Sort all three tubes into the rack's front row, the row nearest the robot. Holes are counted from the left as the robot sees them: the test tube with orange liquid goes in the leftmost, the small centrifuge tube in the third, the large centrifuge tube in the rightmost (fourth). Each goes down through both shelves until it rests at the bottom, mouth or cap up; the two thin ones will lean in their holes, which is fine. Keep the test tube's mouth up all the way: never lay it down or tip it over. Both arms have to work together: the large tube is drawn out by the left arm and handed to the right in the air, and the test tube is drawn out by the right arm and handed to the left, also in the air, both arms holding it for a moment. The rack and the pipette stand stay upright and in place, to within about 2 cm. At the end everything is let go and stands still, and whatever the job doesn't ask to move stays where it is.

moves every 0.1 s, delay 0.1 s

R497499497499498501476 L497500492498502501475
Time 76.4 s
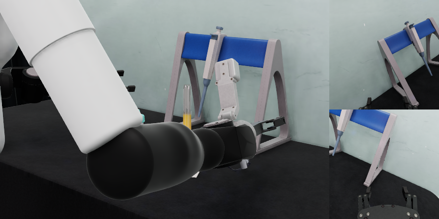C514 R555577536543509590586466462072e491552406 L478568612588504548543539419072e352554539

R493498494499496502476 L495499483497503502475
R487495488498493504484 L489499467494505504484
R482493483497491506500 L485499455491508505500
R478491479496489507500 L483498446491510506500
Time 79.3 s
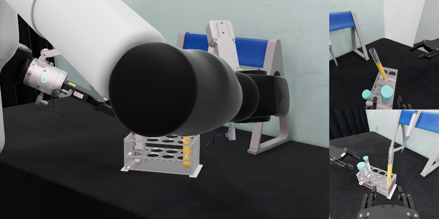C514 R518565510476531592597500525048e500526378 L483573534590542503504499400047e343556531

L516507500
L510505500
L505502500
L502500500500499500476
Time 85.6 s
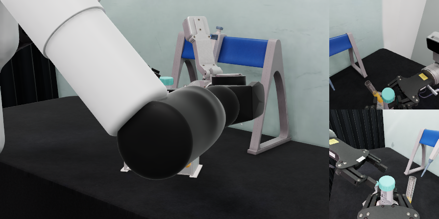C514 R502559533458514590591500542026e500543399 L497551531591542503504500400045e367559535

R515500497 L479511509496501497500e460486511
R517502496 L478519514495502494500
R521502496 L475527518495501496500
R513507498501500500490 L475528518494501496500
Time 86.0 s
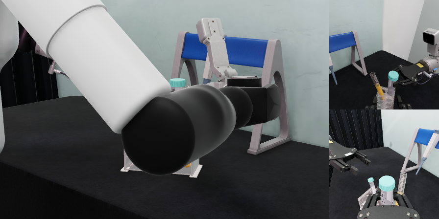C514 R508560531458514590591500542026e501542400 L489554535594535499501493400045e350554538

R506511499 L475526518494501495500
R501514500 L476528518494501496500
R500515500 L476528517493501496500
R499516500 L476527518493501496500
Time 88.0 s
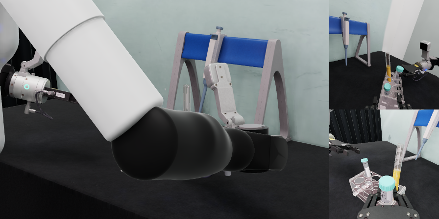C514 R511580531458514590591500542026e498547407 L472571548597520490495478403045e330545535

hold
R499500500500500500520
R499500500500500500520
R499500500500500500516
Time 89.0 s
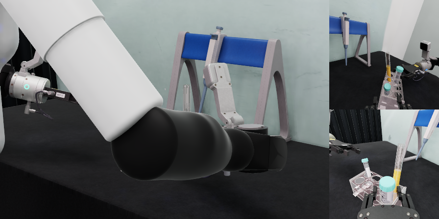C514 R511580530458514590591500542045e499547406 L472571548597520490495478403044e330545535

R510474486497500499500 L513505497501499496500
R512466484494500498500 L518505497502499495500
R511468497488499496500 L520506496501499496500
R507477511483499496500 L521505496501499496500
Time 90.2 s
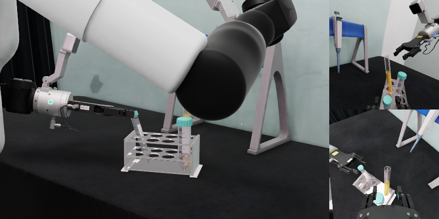C514 R518558536462560570591510541045e516530415 L486575546599512492494480402034e343555532

L501500500501500500481
L501500500501500500490
L501500500500500500490
L500500500500500500490
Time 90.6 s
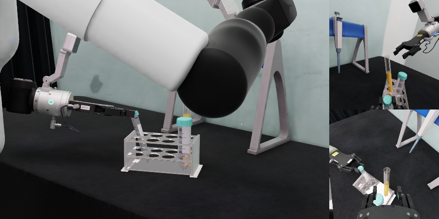C514 R518558536462560570591511541045e516529416 L486575546599513492494481402021e343555532

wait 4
L501496499502500502490
L501492498503500505490
L503483496506500509490
L505475495509500512490
L509467493511501512490
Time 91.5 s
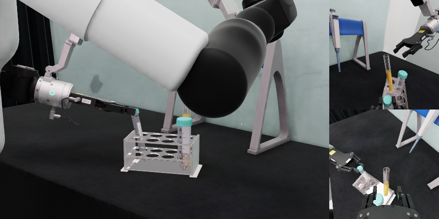C514 R518558536462560570591511541046e516529416 L487573545597525494497486401021e344554535

L511464492511501513490
L511459493509501509490
L510454493506501505490
L516463488503501502490
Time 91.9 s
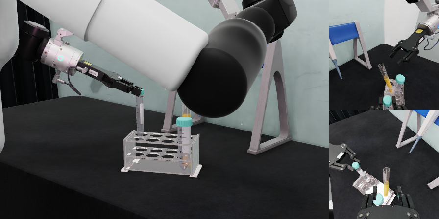C514 R518558536462560570591511541046e516529416 L490561542590543497498498400021e353553541

L525467482
L533484472
L538496468
L528506474
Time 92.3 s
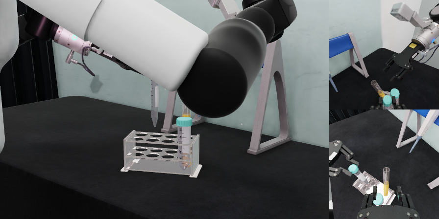C514 R518558536462560570591511541046e516529416 L500552535590543498498500400021e366555541

L516509484
L507507496e502498503
L502502498e499497505
hold
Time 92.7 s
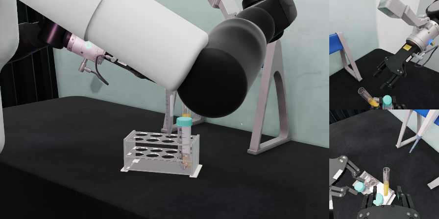C514 R518558536462560570591511541046e516529416 L506555529590543497497500400021e373557539

hold
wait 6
R499502502 L499507501
R498504504 L499514502
R496507508 L498526501500500500490
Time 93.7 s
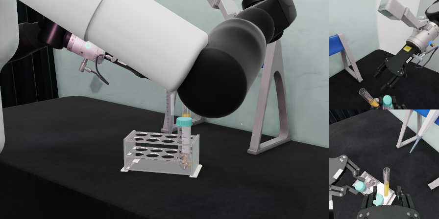C514 R518558537461560570591511541046e516530416 L506555529591542497497500400021e372556540

R494510512501500500500 L498532500
R496506508 L497524499
R495509509 L494519500499500496490
R495511512 L492516501498500490490
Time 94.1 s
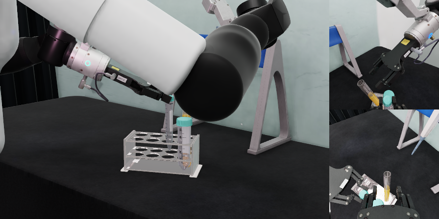C514 R516561540461559571591511541046e515531419 L506563530592539497497500400021e368557539

R494509510 L490522501497500495490
R497506506 L493519500498500496490
R498504506 L495513500498500494490
R497505506 L494517500498500496490
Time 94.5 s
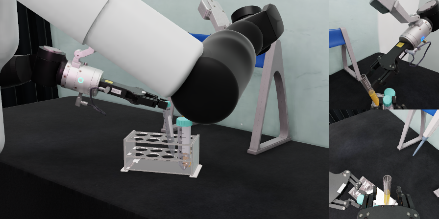C514 R514564544461559570591511541046e514533422 L504567530596528497497498400021e360557537

R498504505 L495514501498500496490
R499504504 L496512500499500496490
R500502502 L497510499
R500502503 L498510498499500499490
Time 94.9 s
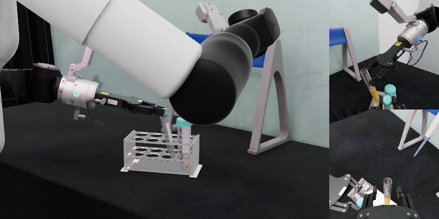C514 R513565545461559570591511541046e514534423 L502571531598522496497496400021e357558535

R499503504 L498509499498500497490
R499503504 L497510499498500497490
R500502502501500500463 L498508499
R501501501501500500463 L499505498
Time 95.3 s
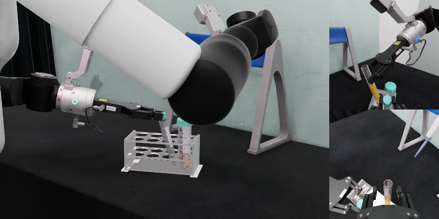C514 R512566547461559571591511541040e513534424 L502573531598518496497495400021e356558534

R501501500500500500475 L500503498
R500500500500500500492 L500502498
R500500500500500500492 L499502498
R500500500500500500492 L499502498
L500502499
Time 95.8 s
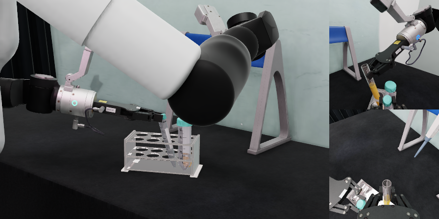C514 R512566547461559571590511541018e513534424 L501573531598518496497494400021e356558534

hold
hold
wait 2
L500500500500500500518
L500500500500500500518
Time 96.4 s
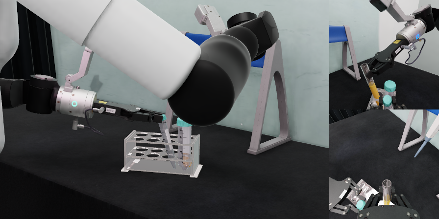C514 R512566547461559571590511541018e513534424 L501574531598518496497494400023e356558534

L500500500500500500514
hold
hold
hold
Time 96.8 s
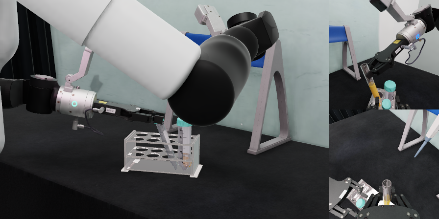C514 R512566547461559571590511541018e513534424 L501574531598518496497494400038e355558534

hold
R500496499502500500490 L495499500
R500491497505500500490 L490498500
R501482494510500500490 L482494503501500501500
R502476491513500501490 L476490505
R502472486515500501490 L478479511501500503500
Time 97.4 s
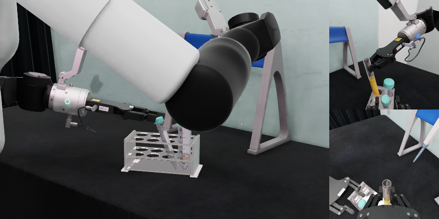C514 R512561546460551576590507542018e512535420 L497572531598518496496495400038e351556535

R502471484515501500490 L482471514502501505500
R501470486511501500490 L488461518503502504500
R500468489507500500490 L491459519503502504500
R489471498504500500490 L494463517504501504500
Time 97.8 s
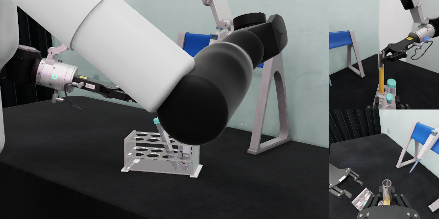C514 R512549540460536584590501543018e510536411 L490562536596526494495496400038e346550541

R478477504 L495467515504501503500
R466489508 L496476511
R461497509 L497482508502500501500
R467502506 L498491503
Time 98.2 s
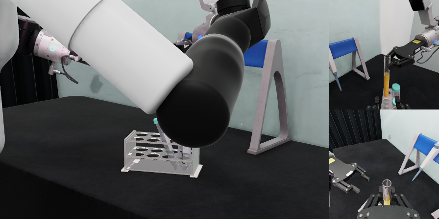C514 R504542542461534585591500542018e510537410 L488551541595531493493499400038e346546545

R476501504 L500494502
R489500502 L500498501
R495500501 L500498501
L500498501
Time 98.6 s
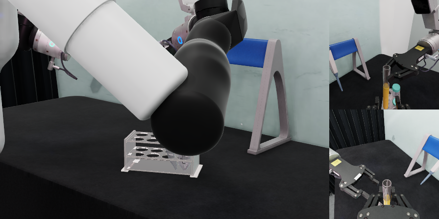C514 R496542544460534585590500543018e508539411 L487550541595531494493500400038e346546546

L500498501
hold
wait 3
L508503499
L517506499
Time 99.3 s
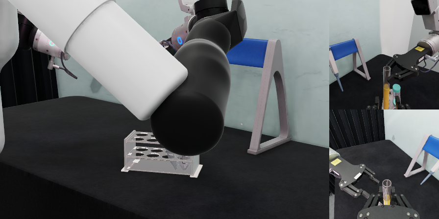C514 R496542544460534585590500543018e508539411 L488550541595531494494500400038e347546546

L522508498499500500500
L523508497
L520507497
L516506498
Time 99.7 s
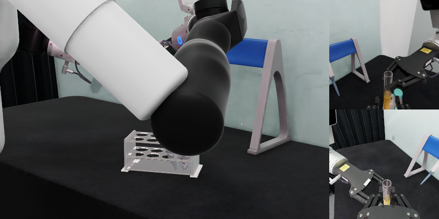C514 R496542544460534585590500543018e508539411 L496552541595531494494499400038e354549546

L510504499
L505503499
L502501500500500500470
L501501500500500500470
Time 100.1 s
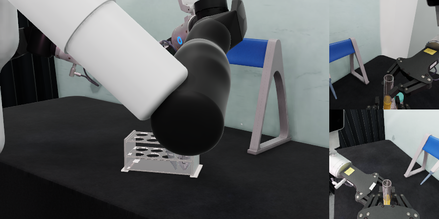C514 R496542544460534585590500543018e508539411 L499553540595531494494499400033e358550546

L501501499500501500480
L500501500500500500491
L500501500500500500491
L500501500500500500491
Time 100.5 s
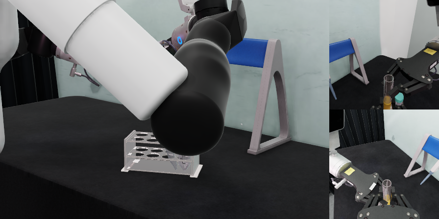C514 R496542544460534585591500542018e508539411 L499553540595531493493499400018e358550546

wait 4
R499500500500500500525
R499500500500500500525
R499500500500500500519
hold
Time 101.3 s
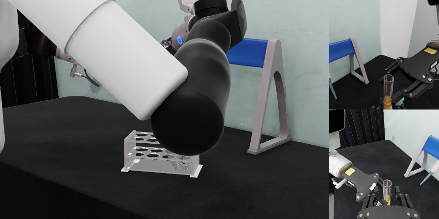C514 R496542544460534585590500543040e508539411 L499554540595531494493499400018e358550546

hold
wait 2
R504497492
R507494485
R514497475 L495500496
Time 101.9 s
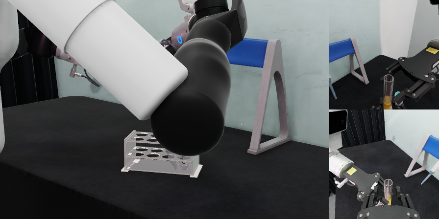C514 R496542542460534585590500543041e508539409 L499554540595531494493499400018e358550546

R516501469 L490499493
R516504469 L489499493
R515509470 L486499492
R515515469 L482500489
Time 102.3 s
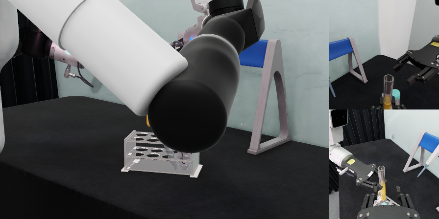C514 R501542530460534585590500543041e507534398 L496554538595531493493499400018e354550545

R514518470 L482499488
R513516476 L486509491
R511513480 L490518494
R507507489 L494527497
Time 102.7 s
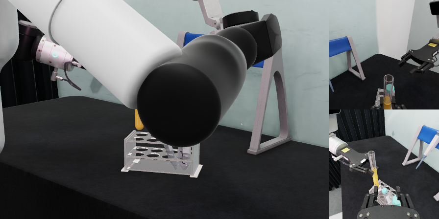C514 R506547520460534585590499543041e506530389 L490555533595530493493500400018e348549543

R504503496 L498530499
R502500499 L498529503496500498490
R502500499 L497524504493500496490
L496517505495499498490
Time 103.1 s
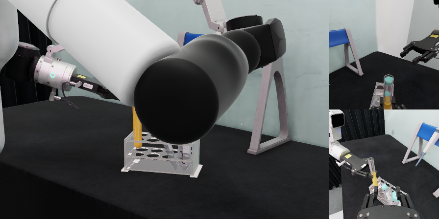C514 R507548518460534585590500543041e505529387 L489565533596527492493496400018e345550541

L497513505495499498490
L498511505494500496490
L498513506494499497490
L498510505495499498490
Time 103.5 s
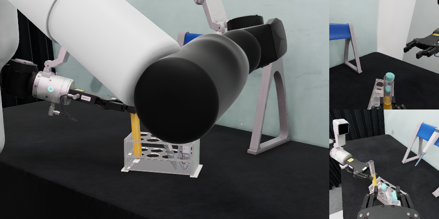C514 R507548518460534585590500543041e505529387 L488571534597522490492489401018e343551539

L498507503496500498490
L499504503497500498490
L500505503497499498490
L500506503497499498490
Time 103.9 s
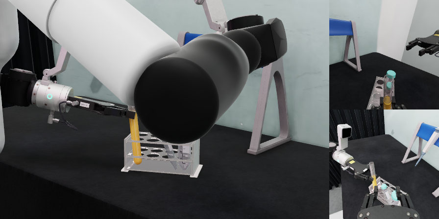C514 R507548518460534585590500543041e505529387 L487573535598519489492484402018e342551537

L499508502496500498490
L500505502497500499490
L500502502
hold
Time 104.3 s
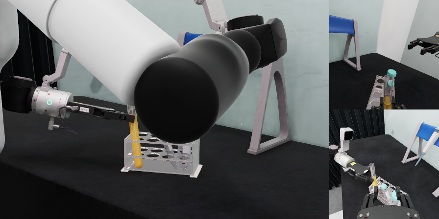C514 R507548518460534585590500543041e505529387 L487576536598517488491480402018e342552536

hold
hold
L500500502500499500530
L500500501500499500530
L500500500500500500524
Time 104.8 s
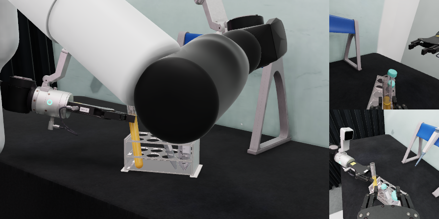C514 R507548518460534585590500543041e505529387 L487576536598517489492480402033e342552536

L500499500500500499506
hold
hold
hold
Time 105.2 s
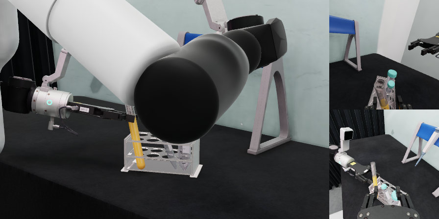C514 R507548518460534585590500543041e505529387 L487575536598516489492480402047e342552536

L494499501
L488498501
L475496503
L465494503
L460495504
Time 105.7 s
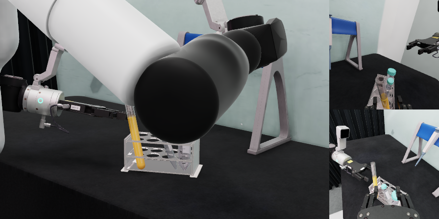C514 R507548518460534585590500543041e505529387 L480574537598516489492480402047e336548537

L460495503
L469497502
L479499501
L490499500
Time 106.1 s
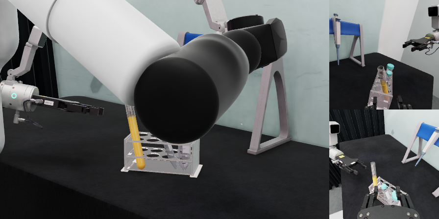C514 R507548518460534585590500543041e505529387 L466572539598516489492480402047e325538538

L496499499
hold
hold
hold
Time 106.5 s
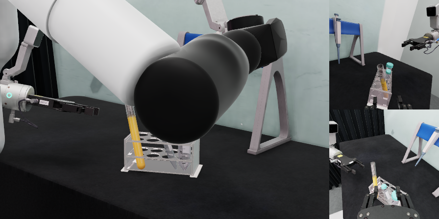C514 R507548518460534585590500543041e505529387 L465572538598516489492480402047e324536538

hold
hold
hold
hold
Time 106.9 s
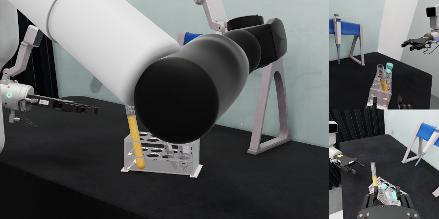C514 R507548518460534585590500543041e505529387 L465572538598516489492480402047e324536538

hold
hold
hold
hold
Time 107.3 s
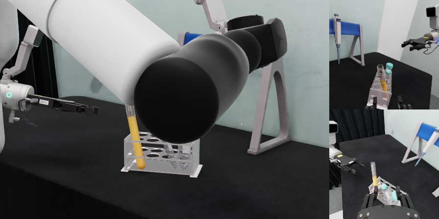C514 R507548518460534585590500543041e505529387 L465572538598516489492480402047e323536538

hold
hold
hold
hold
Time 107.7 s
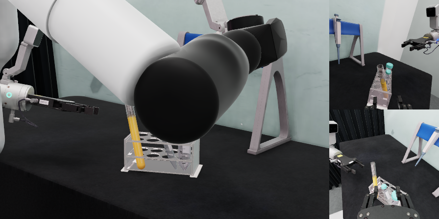C514 R507548518460534585590500543041e505529387 L465572538598516489492480402047e323536538

done
